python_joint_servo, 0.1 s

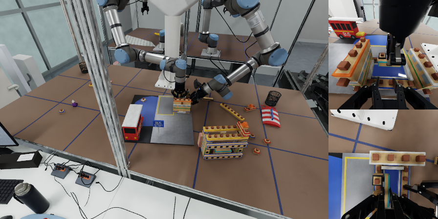R joints 18 -23 66 -89 102 -117, 350 159 56, 1 1 -100, -22 97 1, 16. L joints -25 -96 -88 -176 -105 -11, 348 230 43, 16 -69 -70, -97 -22 0, 45. Camera 1442 365 842, -75 -23 -62, -29 96 0
right.servo_j([0.313, -0.409, 1.159, -1.554, 1.785, -2.040])
right.gripper.move(0.016)
left.servo_j([-0.441, -1.683, -1.540, -3.070, -1.829, -0.200])
left.gripper.move(0.045)

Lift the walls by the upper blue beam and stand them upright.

right.servo_j([0.314, -0.411, 1.160, -1.555, 1.784, -2.040])
right.gripper.move(0.000)
left.gripper.move(0.005)
